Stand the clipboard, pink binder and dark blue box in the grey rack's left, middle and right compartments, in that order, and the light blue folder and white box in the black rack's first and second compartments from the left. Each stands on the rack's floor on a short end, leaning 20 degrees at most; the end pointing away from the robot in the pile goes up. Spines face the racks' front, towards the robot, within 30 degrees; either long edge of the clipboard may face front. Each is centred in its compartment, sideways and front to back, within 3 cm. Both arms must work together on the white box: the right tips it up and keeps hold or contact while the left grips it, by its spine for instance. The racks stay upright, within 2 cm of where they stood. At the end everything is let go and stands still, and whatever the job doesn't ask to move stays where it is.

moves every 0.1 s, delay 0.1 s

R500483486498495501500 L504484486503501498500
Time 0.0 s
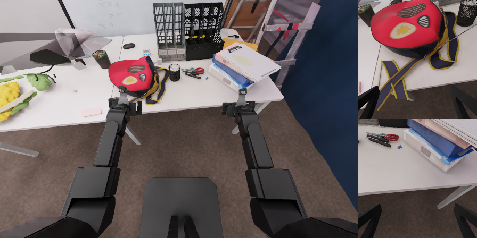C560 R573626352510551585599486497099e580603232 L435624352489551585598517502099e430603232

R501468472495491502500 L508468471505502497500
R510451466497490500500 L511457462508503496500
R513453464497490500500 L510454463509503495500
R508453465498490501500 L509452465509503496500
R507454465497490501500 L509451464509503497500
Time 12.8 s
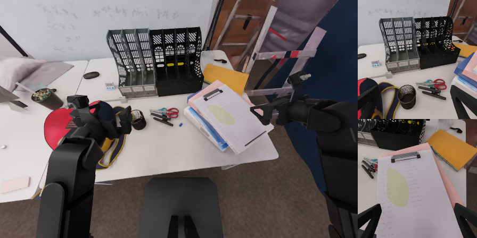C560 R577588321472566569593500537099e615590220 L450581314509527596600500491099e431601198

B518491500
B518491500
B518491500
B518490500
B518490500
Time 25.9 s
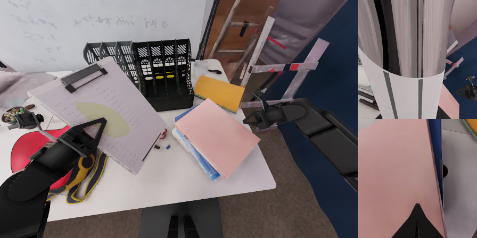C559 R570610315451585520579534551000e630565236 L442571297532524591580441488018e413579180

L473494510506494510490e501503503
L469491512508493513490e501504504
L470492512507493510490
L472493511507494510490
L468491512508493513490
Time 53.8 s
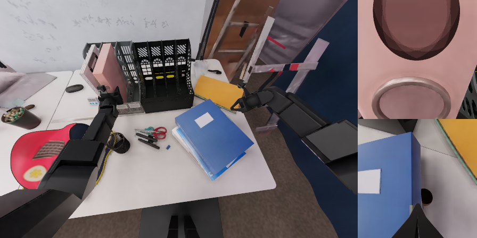C559 R568624342450584520579534551000e620568262 L411619376488501599599501512041e416591256

L506502503
L506502503
L504502502
L502503501
L500503500
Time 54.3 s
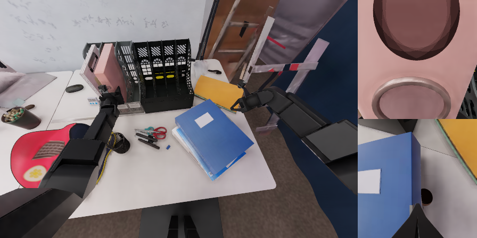C559 R568624342450584520579534551000e620568262 L412619376489501599599500511041e416590256

hold
hold
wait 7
R500514500 L500501499500500500514
R500528500 L500501499500500500513
R500537497 L500501499500500500511
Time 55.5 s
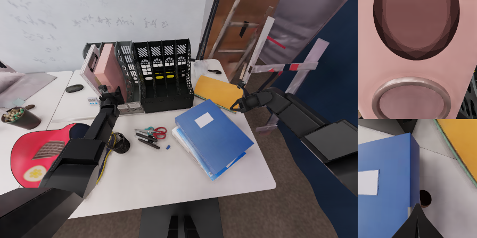C559 R567628343450584522578533553000e619569262 L412619377489500599599500511050e416591256

R501538496 L500503498
R498527493 L502504482
R494518490498502500500 L503503467
R493511491 L503503463
R486507486 L503503463
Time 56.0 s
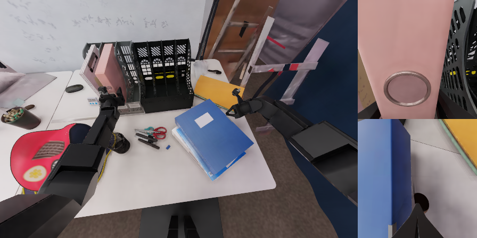C559 R567638344451584523580533551000e615572264 L415620369490501600600500510051e416593249

R481506481 L501494465
R481504481 L501491470
R479503482 L506496469498503496500
R479503481 L512495469496505492500
R482503482 L508492477499503496500
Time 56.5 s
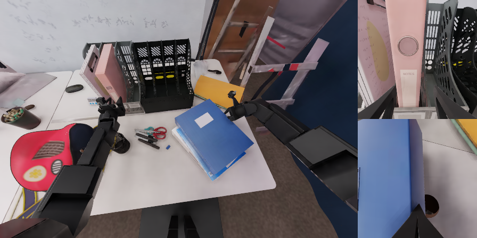C559 R559639339452584523580532550000e614574261 L419619355494505600600493507051e416595234

R481503481 L512493480498504493508
R479503481 L520495478494507488508
R481504481498498501500 L515493481497505493505
R478504480498498502500 L515497479497505493505
R479504480 L520497477494507489505
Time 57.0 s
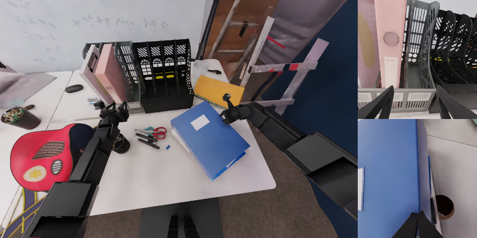C559 R553639336452584523581533549000e613577258 L428617347504512599597477499061e415595223

R482504480 L516495481497505493500
R479504479498497501500 L516496480497504492505
R479504479 L521496477494506488505
R481503481e493511487 L516496480496505493500
R481504480499498502500e493511487 L518498479496505492505
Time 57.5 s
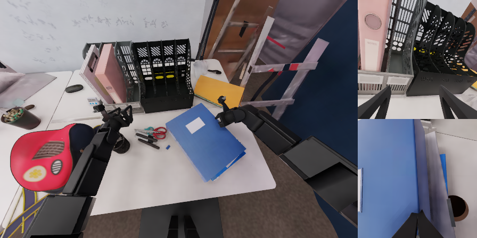C559 R545639330452585522580532551000e611580256 L437615337517519597592462492067e416595216

R482503482 L524497477494507487505
R490501486 L518497481496505492500
R496501492 L518500480496505492505
R503502496 L525500477494507487505
R504502497 L518501480496504492500e508500484
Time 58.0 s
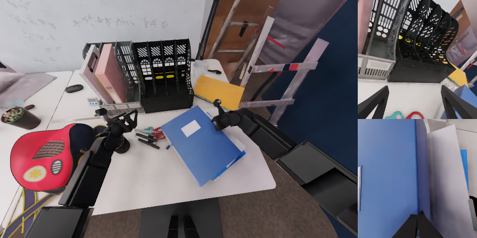C559 R541639327451584521579533552000e609582255 L447614329531522592581443486075e416594210

R515498504 L519503480495505492505
R527495512 L524503478494507487505
R534485515 L525505474494507487506
R535472520500503498500 L526510473492507487500
R521474514 L521508480494506491500
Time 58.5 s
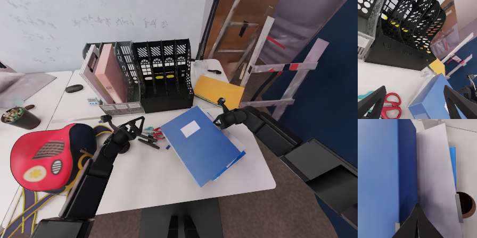C559 R550636331451585518579535551000e612579256 L458616320546523586566427484082e418594204

R515472511 L519508482495506492500
R515468509 L521509480494507488500
R517469512 L519514480494505491500
R512480510503501500500 L519521478492505491500
R503492502 L524523475490508486500
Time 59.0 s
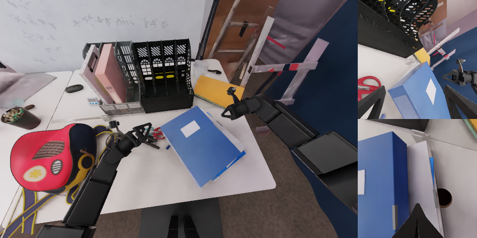C559 R556625335451585520579534551000e617574257 L467617313558519579551416482082e419594202

R501497498 L526529472490509486500
R501497498 L525532473489508487500
R501497498 L515526481491504492500
R502498498 L515524481493505492500
R503499499 L520525477492507488500
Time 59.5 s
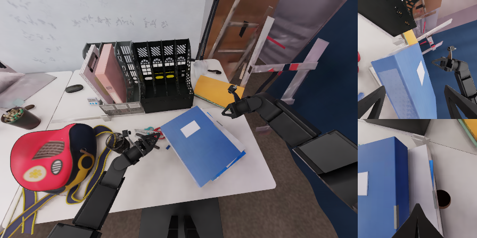C559 R556624335450584520579534551000e617574257 L478624304572511569529405486082e421594202

R502499500 L516526482492505493500
L515523484492504493500
L515517484494505491500
L516521485493506492500
L510516491495503495500
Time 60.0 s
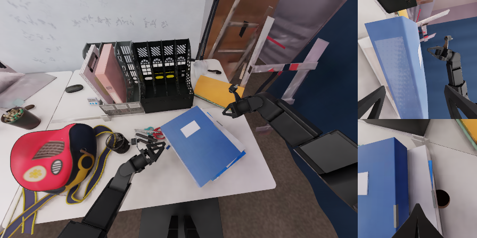C559 R556624336451584521579534551000e617573257 L486633295580507559512401494082e423595203

L507512494497502496500
L508510492496503495500
L510512492496503496500
L508510493497502496500
L507509494497501497500
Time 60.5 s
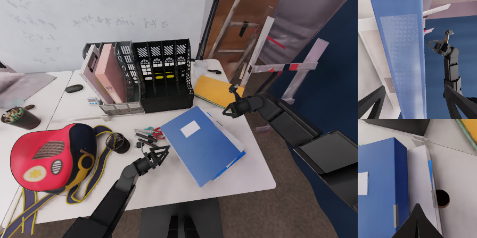C559 R556624336451584521579534551000e617573257 L489636293583503556505400497082e425597205

L507509494497501497500
L507508494497502497500
L507509494497502497500
L505506496498501497500
L503505497
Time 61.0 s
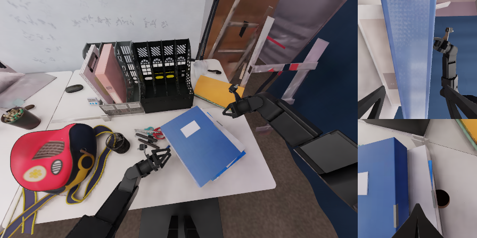C559 R556624336451584521579534551000e617573257 L491638291584500554501400499082e426597206

L502503498
L501502499
L502502499
L501502499
L502502499
hold
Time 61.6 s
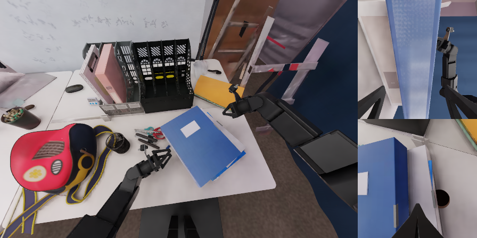C559 R556624336451584521579534551000e617573257 L491639290584500554500400500082e427598206

hold
hold
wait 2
L509500504
L518500508500499500500
L525498512
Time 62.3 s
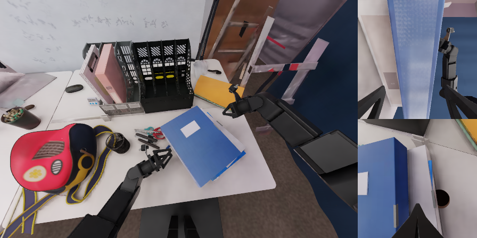C559 R556624336451584521579534551000e617573257 L494639292584500555500400501082e429599207

L526498511500499500500
L521500511
L517500509
L513501508
L507501504
